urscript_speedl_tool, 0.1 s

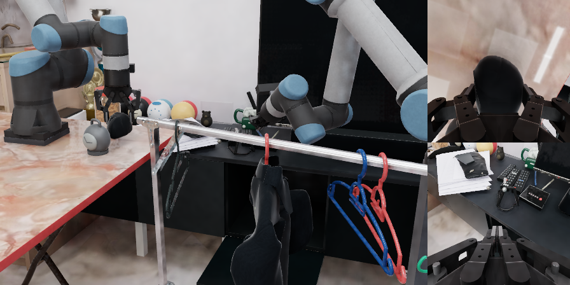R 153 474 1593, -26 62 74, 94 0 33, 1. L -284 413 1456, -1 100 0, 100 1 4, 60. Camera 1213, 0 32 95, 100 0 0

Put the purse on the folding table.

speedl(in_tool([0.000, 0.000, 0.000, 0.00, 0.00, 0.00]), a=5) # right
rq_move(254) # right
speedl(in_tool([0.002, -0.003, 0.040, -0.01, 0.00, 0.04]), a=5) # left
rq_move(195) # left
